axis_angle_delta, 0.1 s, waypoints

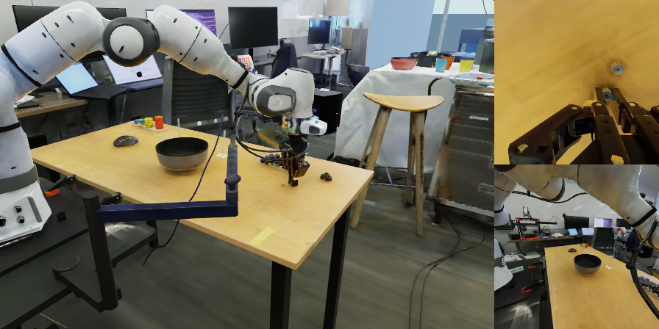R 599 -467 14, -1 1 -100, 51 86 0, 10. Camera -316 -940 501, 75 53 -39, 58 -81 0

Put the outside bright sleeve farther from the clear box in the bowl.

position: -0.3 2.2 5.0; rotation: -0.84 0.54 0.08 0.3; gripper: 0.0
